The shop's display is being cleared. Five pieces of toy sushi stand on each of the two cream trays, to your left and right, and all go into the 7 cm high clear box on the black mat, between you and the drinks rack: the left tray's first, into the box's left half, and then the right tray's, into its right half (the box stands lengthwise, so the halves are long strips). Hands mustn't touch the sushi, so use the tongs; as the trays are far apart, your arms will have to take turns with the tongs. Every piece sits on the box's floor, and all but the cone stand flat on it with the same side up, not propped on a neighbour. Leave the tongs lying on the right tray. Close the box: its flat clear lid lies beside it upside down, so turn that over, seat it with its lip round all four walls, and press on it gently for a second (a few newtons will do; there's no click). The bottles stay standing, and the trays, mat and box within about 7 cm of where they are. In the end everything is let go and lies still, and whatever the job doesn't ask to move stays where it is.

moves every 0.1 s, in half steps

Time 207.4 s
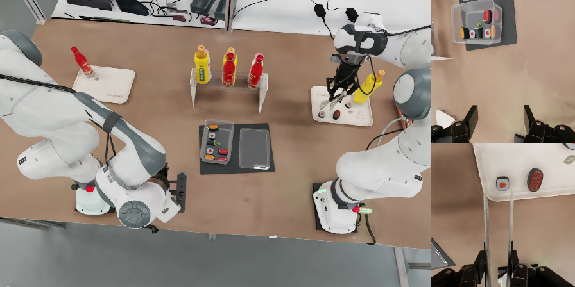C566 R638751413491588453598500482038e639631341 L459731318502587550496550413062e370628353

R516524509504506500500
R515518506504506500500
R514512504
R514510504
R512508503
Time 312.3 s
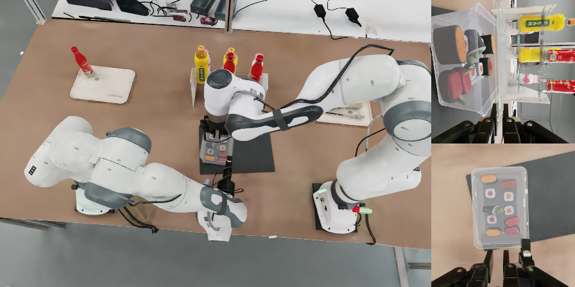C566 R506738364500600500599500487018e616632337 L519774355515516598502401515009e439667305

L498492506
L496492505
L496494505
L497494503
L495494502
L496494500
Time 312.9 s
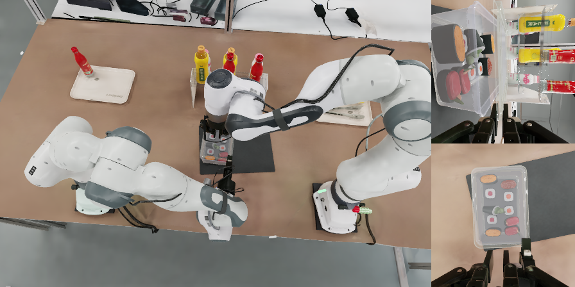C566 R506738364500600500599500487018e616632337 L519774355514516598502401516008e440667306

L496494500
L494496500
L494498500
L494498500
L494500500
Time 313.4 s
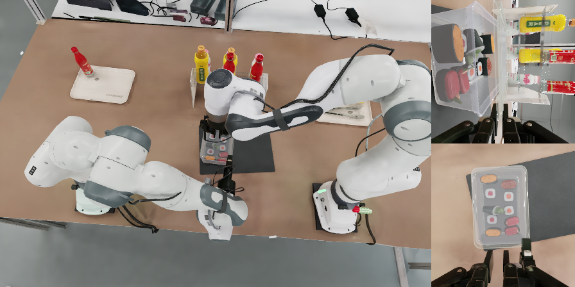C566 R506738364500600500599500487018e616632337 L519773355514517598502401517008e439666306

L494500500
L496500500
hold
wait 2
R502514516504500500500
R503528534509500499500
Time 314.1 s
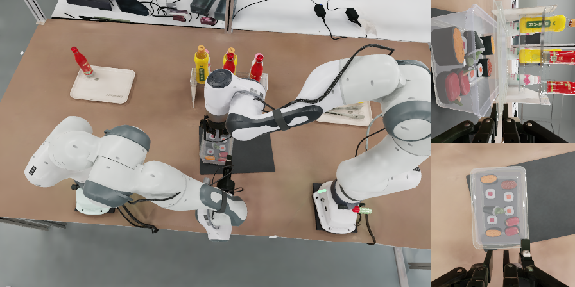C566 R506738364500600500599500487018e616632337 L519773355514517597502401517008e439666306

R507546555513500499500
R508560570519498497500
R505564571520500498500
R499570569519500497500
R498572568519502497500
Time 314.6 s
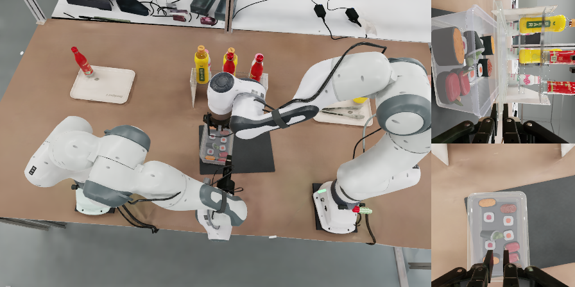C566 R509747378501599511599500488018e614634342 L519773355514517597502401517008e439666306

R498574568520502498500
R497574570520502498500
R496574572520502498500
R496572572520502498500
R493572573522502498500
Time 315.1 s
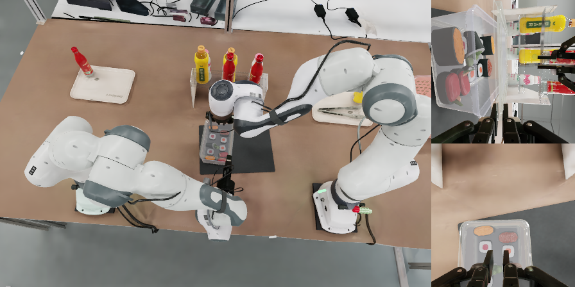C566 R511759391503597523599499488018e611638350 L519773355514517598502401517008e439666306

R493570575522502498500
R488564566520502500500
R485560552515502500500
R481558542513502501500
R480552526508502501500
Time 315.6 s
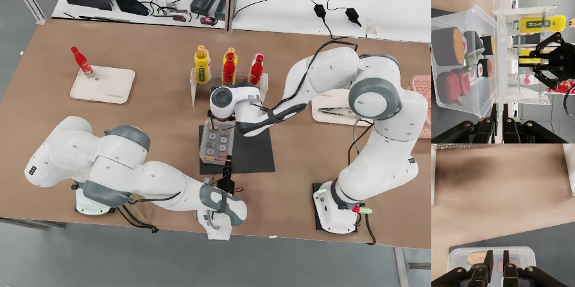C566 R513769401505595531599499488018e607643355 L519773355514517597502401517008e439666306

R480548518506502502500
R480540511506502502500
R479534509506502502500e478524517
R480528507506502502500
R482526508506502502500
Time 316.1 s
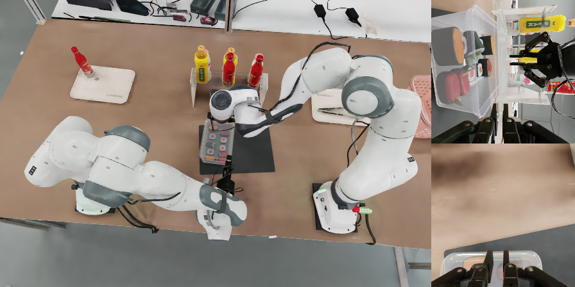C566 R513775402505595531599499488018e605646358 L519773355514517598502401517008e439666306

R482520508506502500500
R484516508506502500500
R484514508506500502500 L500500500500500500514
R484512508506500502500 L500500500500500500507
R484512508506502502500 L500500500500500500507
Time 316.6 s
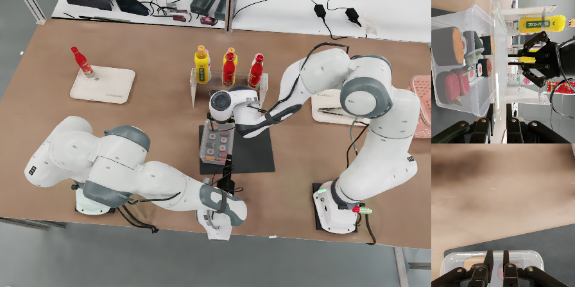C566 R512776402505595531599499487018e604646358 L519773355514517598502401517017e439666306

R486512507506502500500
R487512505
R490510504
R495508502
R500508500
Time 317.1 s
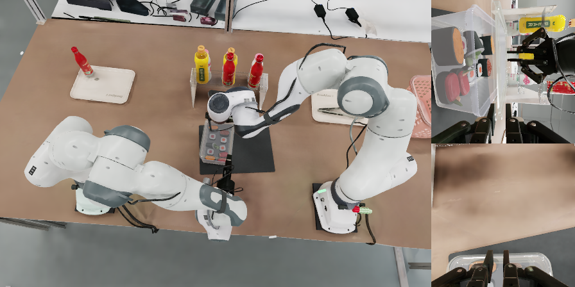C566 R510777403504594534599500487018e603648359 L519773355514517598502401517015e439666306

R503506497
R504506495
R504506495
R504506495 L500500470
R504506495 L497500440
R504506495 L497500434
R504506495 L498498428
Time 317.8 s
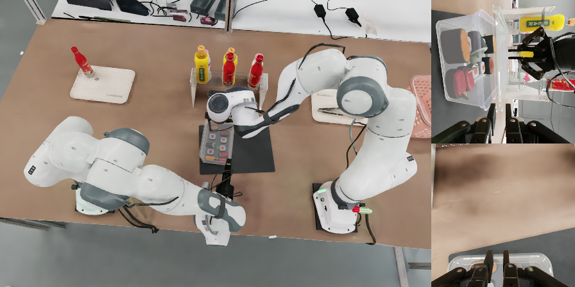C566 R510777403504594534599500487018e603648360 L518773351516517597502401517015e438666304

R504506495 L500498433
R504484495 L501482425
R504464495 L501468414500494500500
R501454470 L501454409499494502540
R498446447 L502446408498494504540
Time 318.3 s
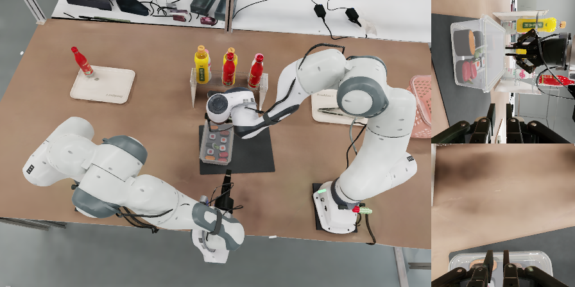C566 R509776401505594534599500487018e602648359 L517768335517516597499401516022e435666299

R499446445 L501454431500496506540
R502448432 L500462448499496508540
R508452423 L498470462497494507540
R515456428 L498480473497494507535
R517462429 L501486483497494507523
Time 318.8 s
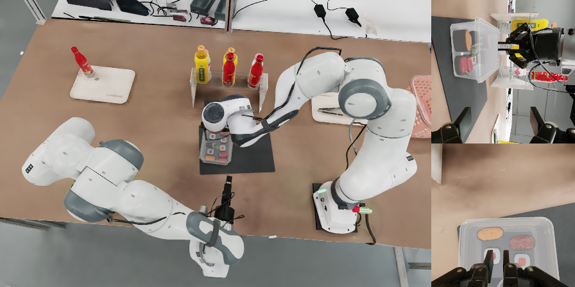C566 R505775390504595532599500488018e601647357 L517762326517515597499401516077e433664296

R519466439 L500492489499496508511
R520468452 L499496493499496508500
R523476471 L498498495499496508500
R522482488 L498498495499496508500
R522480498 L498498495499496508500
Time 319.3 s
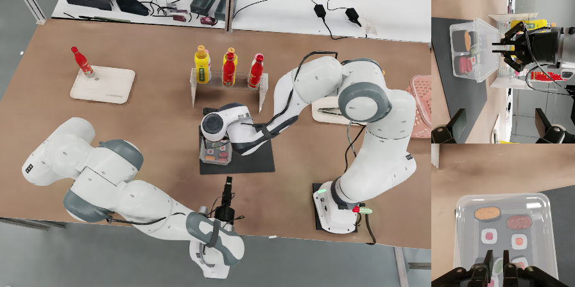C566 R505777381504595532599500487018e600647355 L517761325516515597500401516088e433664296

R520482504 L500498496497496507500
R519488506 L502500496498496504500
R519492506
R519494506 L503504503
R519498506 L503506503
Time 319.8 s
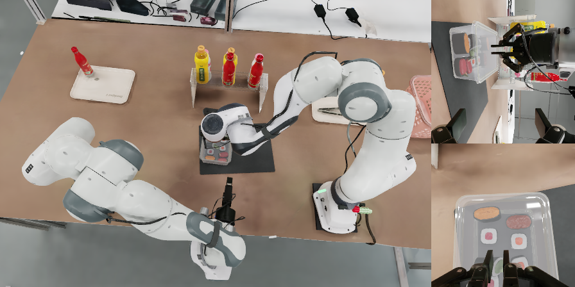C566 R505777381504595532599500487018e600647355 L517760324514517598502401516088e433664296

R519502506 L501506503
R519506506 L502506501
R519512506 L503506499
R519510506 L503504499
R520510504 L503504499
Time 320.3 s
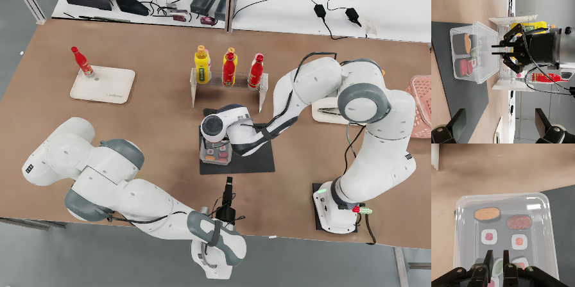C566 R505777381505594533599500486018e599647354 L517760325514517598502401517088e433664297

R520510504
R520510504
R520510504
R520510504
R520510504
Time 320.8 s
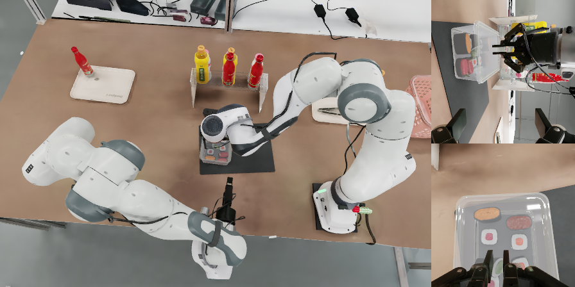C566 R505777381505594533599500486018e599646354 L517761325514517598502401517088e434665296

R520510504
R520510504
R520510504
R520510504
R520510504
R520510504
R520510504
R520510504
R520510504
R520510504
R520510504
R520510504
R520510504
R520510504
R520490504
R520472504
R522438500500498500540
R520404498497498501540
R520370482490498502540
R523346475486498503540
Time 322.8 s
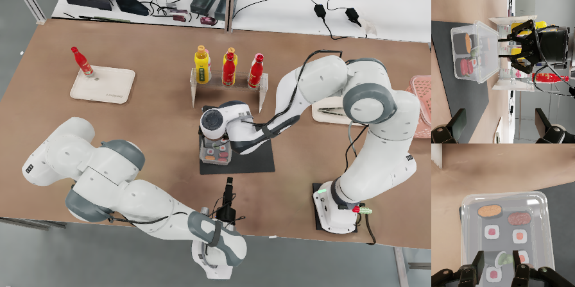C566 R504772379504596529599501486042e601645353 L517761325514517598502401517088e434665296

R527340457480498502540
R533346442475496503534
R534362434471496501522
R535376432471496503510
R531402446478496502500
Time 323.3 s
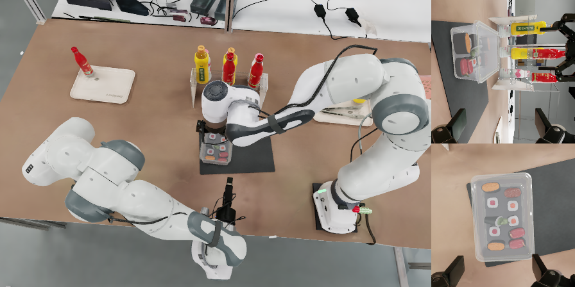C566 R504746366500600505599501486088e612634341 L517761325514516598501401516088e434665296

R528420460482496501500
R524448480493498501500
R519464491
R515476500
R517480501
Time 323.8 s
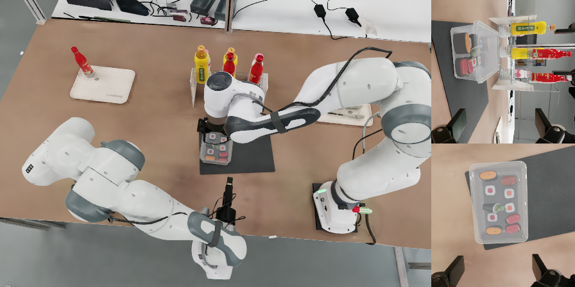C566 R505740362499600499599501486088e614632335 L517761325514516598501401516088e434665296

R517482501
R517482501
R516482504
R515484506507498499500
R511486505507500499500
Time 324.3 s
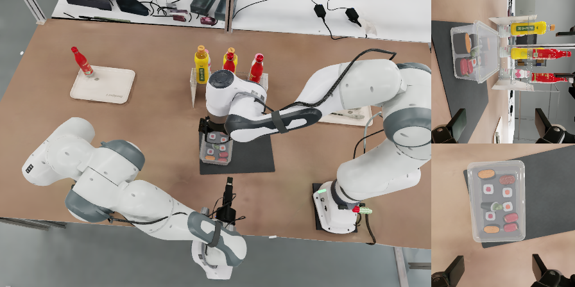C566 R507739362499600497599500487088e615631333 L517761325514516598501401516088e434665296

R506488502507500499500
R501492503
R499496502
hold
R496502500
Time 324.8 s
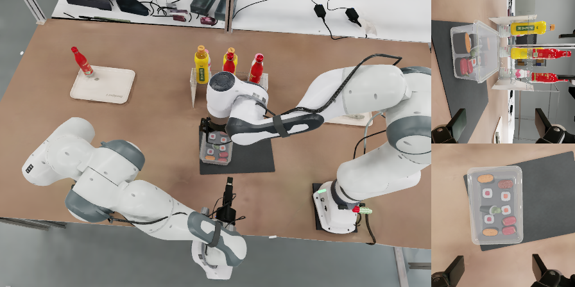C566 R508737363500600501599500487088e615630329 L517761325514516598501401516088e434665296

R496502500
R496502500
R496502500
R496502500
R496502500
R494502500
R494502498
R494502498e497502503
R494502498
R493502495
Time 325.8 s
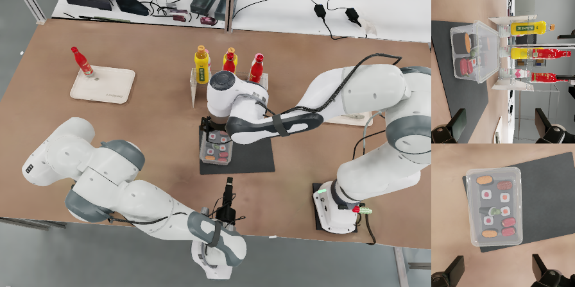C566 R508738363500600501599500486088e615630329 L517761325514516598501401516088e434665296

R492498492
R492498494
R493496497
R496498500
hold
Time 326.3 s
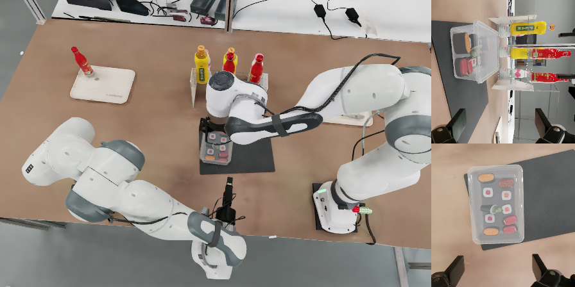C566 R507738362500600500599500487088e615630329 L517761325514516598501401516088e434665296

hold
hold
hold
hold
hold
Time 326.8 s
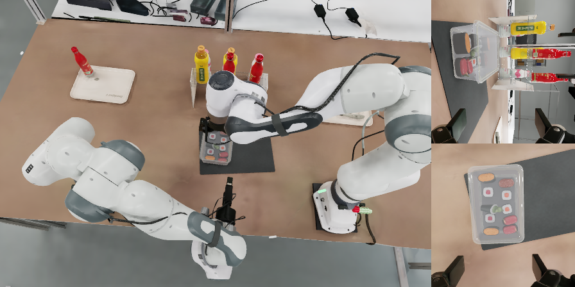C566 R507738362500600500599500487088e615630330 L517761325514516598501401516088e434665296

hold
hold
hold
hold
hold
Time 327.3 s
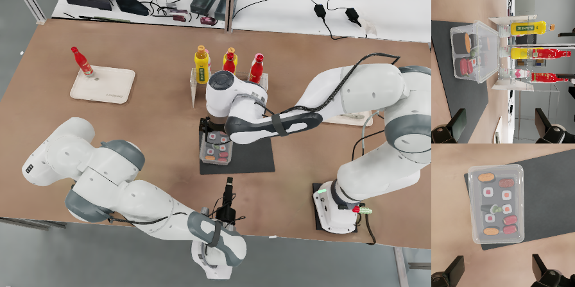C566 R507738362500600500599500487088e615630330 L517761325514516598501401516088e434665296

hold
hold
hold
hold
hold
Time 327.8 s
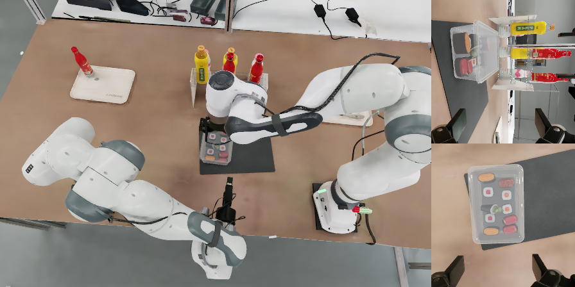C566 R507738362500600500599500487088e615630330 L517761325514516598501401516088e434665296

done
